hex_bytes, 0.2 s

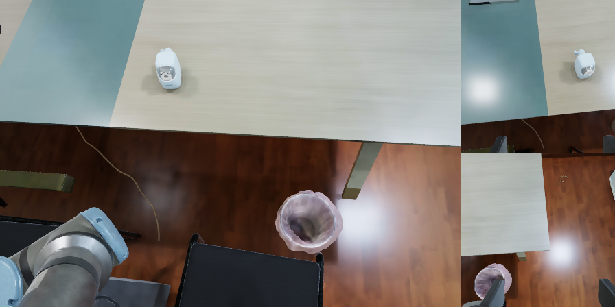R 537 339 210, 10 88 47, 99 -2 -16, 88. L -424 346 372, 9 89 45, 98 0 -19, 87. Camera 765, -8 91 40, 100 8 0

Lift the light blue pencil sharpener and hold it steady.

8008008008008008000008158318688047D67EA000
